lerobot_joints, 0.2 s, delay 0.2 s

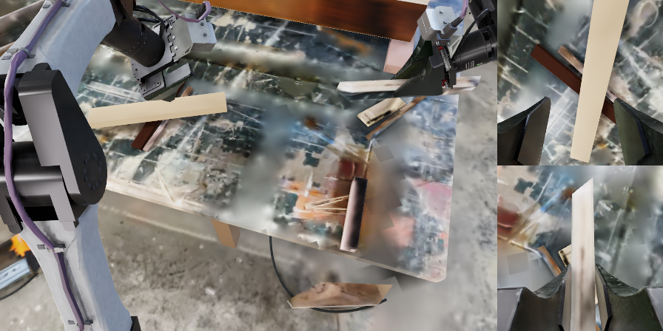R joints 7 153 147 -80 -62 -93, 502 -118 91, -7 88 -46, 99 13 10, 24. L joints 6 126 113 -60 22 76, 493 324 104, 31 -35 -88, -93 -31 -20, 70. Camera 45 115 624, 46 7 -89, 6 -100 -4
{"right_j1.pos": 6.8, "right_j2.pos": 153.4, "right_j3.pos": 147.2, "right_j4.pos": -80.1, "right_j5.pos": -62.3, "right_j6.pos": -92.7, "right_grip.pos": 27, "left_j1.pos": 5.7, "left_j2.pos": 126.4, "left_j3.pos": 113.4, "left_j4.pos": -59.9, "left_j5.pos": 22.1, "left_j6.pos": 76.4, "left_grip.pos": 81}

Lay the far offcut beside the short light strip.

{"right_j1.pos": 6.8, "right_j2.pos": 153.4, "right_j3.pos": 147.2, "right_j4.pos": -80.1, "right_j5.pos": -62.3, "right_j6.pos": -92.7, "right_grip.pos": 0, "left_j1.pos": 10.9, "left_j2.pos": 135.6, "left_j3.pos": 124.9, "left_j4.pos": -72.7, "left_j5.pos": 25.1, "left_j6.pos": 89.8, "left_grip.pos": 81}
